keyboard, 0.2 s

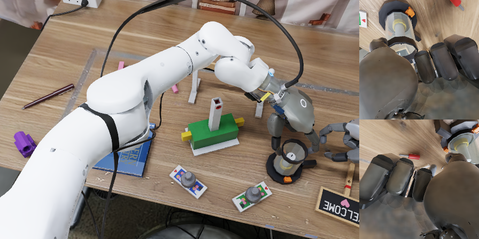R 368 802 402, -51 86 2, 4 5 -100, 25, tips -43 -147 234, -40 -178 233, -11 -138 135, 9 -142 131, 21 -151 119. L 276 792 398, -1 99 -17, 99 3 13, 61, tips -61 138 231, -64 214 230, -18 148 133, 0 151 127, 13 162 117. Camera 903, 0 86 52, 100 0 0

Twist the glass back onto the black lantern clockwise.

R> w1 z3 L> a3 r20 q1 x43
